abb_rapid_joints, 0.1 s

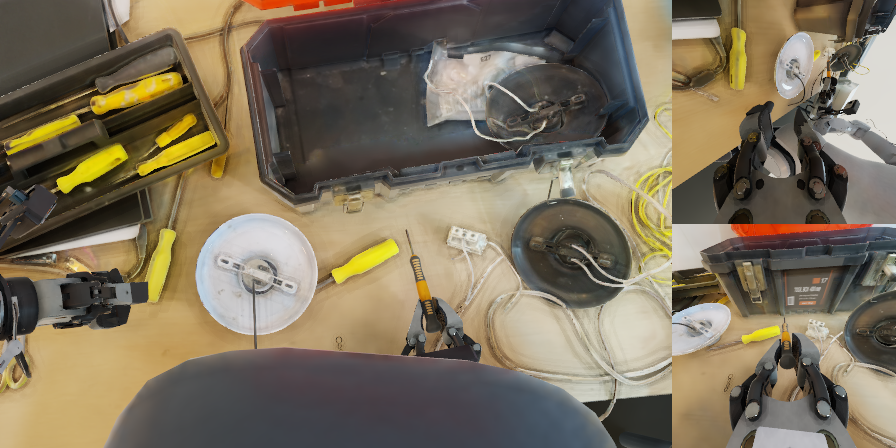R joints -87 -46 14 -103 -42 49 -40, 266 -92 71, 94 28 -18, 28 -96 -1, 13. L joints -38 -42 103 -119 -56 -37 5, 239 232 132, 22 -70 -68, 21 -65 73, 25. Camera 189 5 1027, 17 2 -99, 11 -99 0
T_ROB_R: MoveAbsJ [-86.8,-46.2,13.8,-103.4,-42.4,49.1,-40.3], vmax, fine, tool0;
T_ROB_R: g_MoveTo 13.0;
T_ROB_L: MoveAbsJ [-37.6,-42.3,102.5,-118.9,-56.0,-36.6,4.8], vmax, fine, tool0;
T_ROB_L: g_MoveTo 25.0;

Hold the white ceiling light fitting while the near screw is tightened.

T_ROB_R: MoveAbsJ [-89.2,-51.5,17.4,-97.0,-43.1,48.0,-43.0], vmax, fine, tool0;
T_ROB_R: g_MoveTo 0.0;
T_ROB_L: MoveAbsJ [-40.3,-41.4,104.4,-119.7,-55.9,-36.5,3.8], vmax, fine, tool0;
T_ROB_L: g_MoveTo 25.4;
